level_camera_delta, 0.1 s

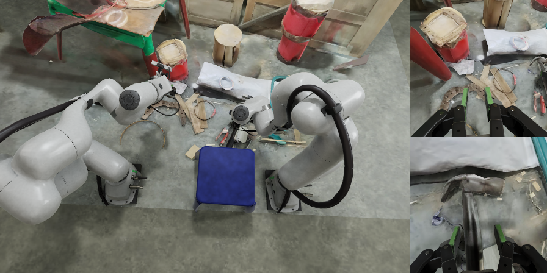R 234 1232 576, 19 91 37, 91 -2 -41, 61. L -153 946 599, 24 74 63, 94 0 -35, 30. Camera 1274, 2 94 35, 100 -2 0

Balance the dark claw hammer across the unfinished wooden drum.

R490523496496498504499 L500500500500500500499
